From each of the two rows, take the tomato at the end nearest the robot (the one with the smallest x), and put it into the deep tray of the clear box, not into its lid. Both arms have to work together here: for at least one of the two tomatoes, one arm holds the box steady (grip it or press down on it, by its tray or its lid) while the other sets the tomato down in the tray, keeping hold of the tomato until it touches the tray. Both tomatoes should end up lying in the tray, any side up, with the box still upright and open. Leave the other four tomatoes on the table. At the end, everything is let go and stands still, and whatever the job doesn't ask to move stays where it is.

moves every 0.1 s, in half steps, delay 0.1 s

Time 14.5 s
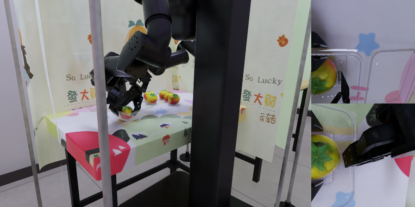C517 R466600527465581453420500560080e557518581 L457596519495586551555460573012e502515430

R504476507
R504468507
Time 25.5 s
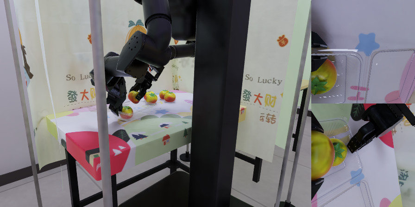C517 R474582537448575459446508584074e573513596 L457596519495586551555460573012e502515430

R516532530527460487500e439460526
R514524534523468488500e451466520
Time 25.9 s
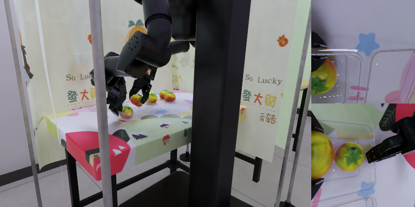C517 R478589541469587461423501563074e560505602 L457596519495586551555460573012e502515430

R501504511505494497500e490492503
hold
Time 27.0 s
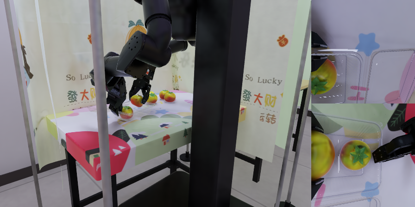C517 R478591544472589463420500560074e558504603 L457596519495586551555460573012e502515430

R503518496
R503516496
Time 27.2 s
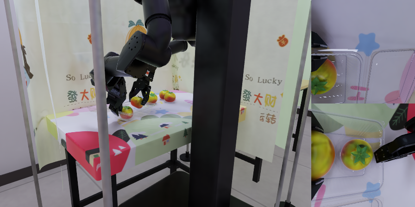C517 R477592544472589463420500560074e558504602 L457596519495586551555460573012e502515430

R503516496
R503514496
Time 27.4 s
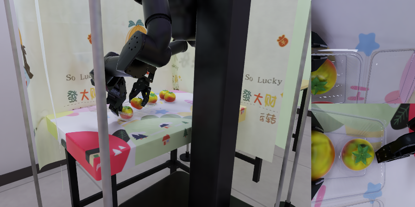C517 R477594544472589463420500560074e558505601 L457596519495586551555460573012e502515430

R503512496
R503512496
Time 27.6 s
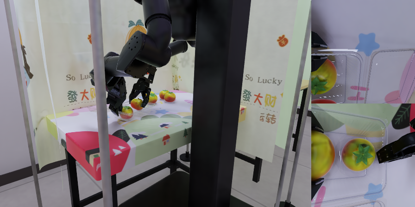C517 R478595544472589463420500560074e558505601 L457596519495586551555460573012e502515430

R502512495
R503512496
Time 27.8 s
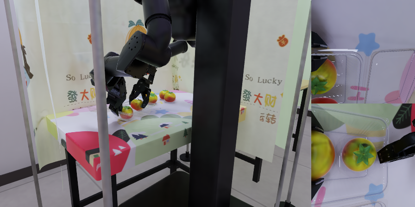C517 R477596544472589463420500560074e557506600 L457596519495586551555460573012e502515430

R503510496
R503510496
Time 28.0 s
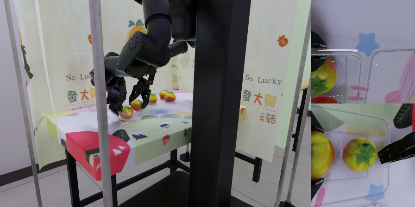C517 R477597544472589463420500560074e557506600 L457596519495586551555460573012e502515430

R503510496
R503510496
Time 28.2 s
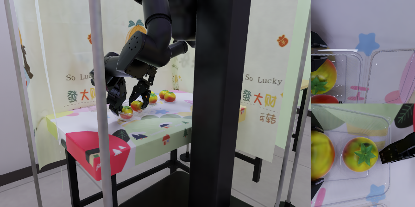C517 R477598544472589463420500560074e557506600 L457596519495586551555460573012e502515430

R503510496
R502510495
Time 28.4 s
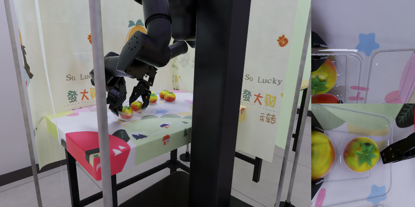C517 R478599544472589463420500560074e557506599 L457596519495586551555460573012e502515430

R503512496
R504508495
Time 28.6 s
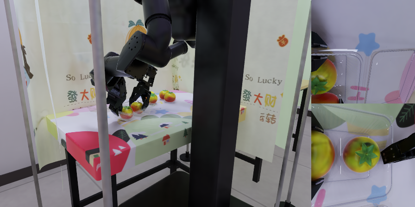C517 R477600544472588463420500560075e557507599 L457596519495586551555460573012e502515430

R506508499
R506508499
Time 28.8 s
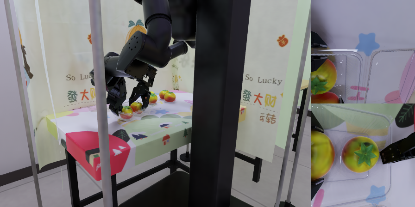C517 R477600543472588462420500560075e557507599 L457596519495586551555460573012e502515430

R506508499
R506506499
R506506499
R506506499
R507506501
R507506501
R506506499
R506506499
R507506501
R507506501
R506506499
R506506499500500500514
R507506501500500500511
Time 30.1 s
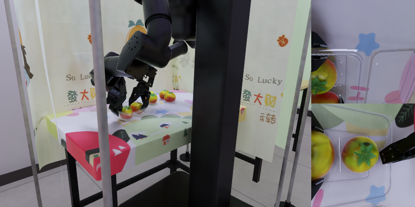C517 R477600543471588462420500560076e557507599 L457596519495586551555460573012e502515430

R506504499499502498507
hold
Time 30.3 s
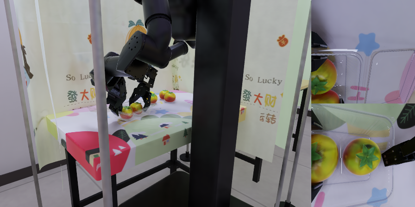C517 R478601543472588463420500560085e557507599 L457596519495586551555460573012e502515430

R497498499
hold
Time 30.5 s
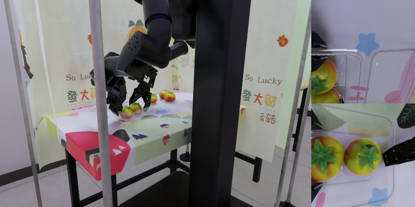C517 R478601543472588463420500560085e557507598 L457596519495586551555460573012e502515430

R499486503 L500500500500500500515
R503476505 L500500500500500500515
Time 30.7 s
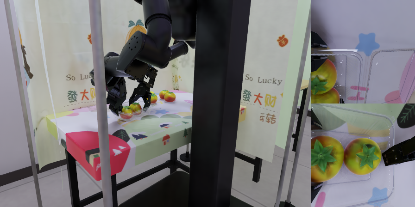C517 R478601543472588463420500560085e557507598 L457596519495586551555460573012e502515430

R503470510 L500498500500500500511
R501470511 L499496503
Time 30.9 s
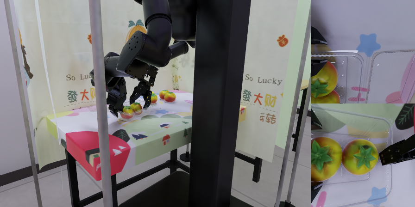C517 R479599543472588462420501561085e558507600 L457596518496586550555460573023e502515430

R501470511 L499486498
R503470510 L500476491
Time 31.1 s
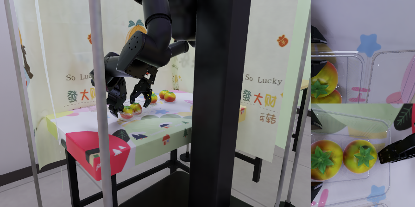C517 R479596544472588462420501561085e559505602 L458596518496586550555460573026e502515430

R503470510 L497474486
R502470508 L499474485
